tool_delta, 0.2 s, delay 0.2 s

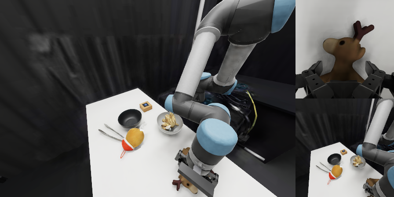R 159 487 130, 0 100 0, -77 0 63, 85. Camera 524, -3 56 83, 100 6 0

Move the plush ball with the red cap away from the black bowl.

R501500470500500500501
